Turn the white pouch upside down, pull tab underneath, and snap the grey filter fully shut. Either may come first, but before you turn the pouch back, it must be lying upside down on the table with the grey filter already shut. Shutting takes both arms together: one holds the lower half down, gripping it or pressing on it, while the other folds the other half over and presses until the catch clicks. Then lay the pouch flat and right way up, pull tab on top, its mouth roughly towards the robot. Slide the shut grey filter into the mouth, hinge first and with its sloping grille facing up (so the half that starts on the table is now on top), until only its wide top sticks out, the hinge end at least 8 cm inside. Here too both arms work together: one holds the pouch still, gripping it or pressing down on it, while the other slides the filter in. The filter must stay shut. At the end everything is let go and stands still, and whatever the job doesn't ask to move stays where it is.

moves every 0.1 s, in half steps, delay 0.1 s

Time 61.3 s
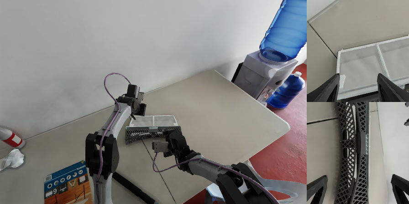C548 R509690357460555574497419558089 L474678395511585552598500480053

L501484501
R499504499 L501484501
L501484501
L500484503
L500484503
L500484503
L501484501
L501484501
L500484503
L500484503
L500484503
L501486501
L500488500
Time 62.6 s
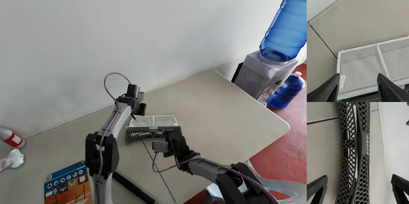C548 R509690356461555574497419559089 L474678395511585552598500480053

L500488500
L500488500
L500488500
L500488500
L500488500
L500490500
L500492500
L500494500
L500494500
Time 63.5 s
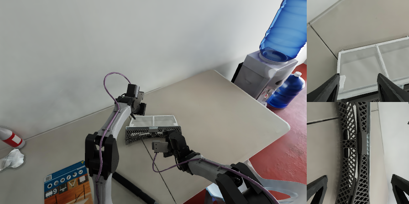C548 R509690356461555574497419559089 L474677395511584553598500480053

L500494500
hold
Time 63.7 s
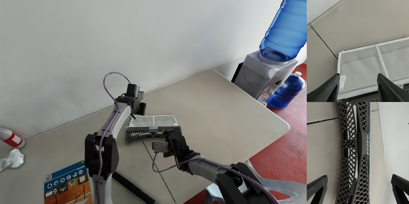C548 R509690356461555574497419559089 L474676395511584553598500480053

done
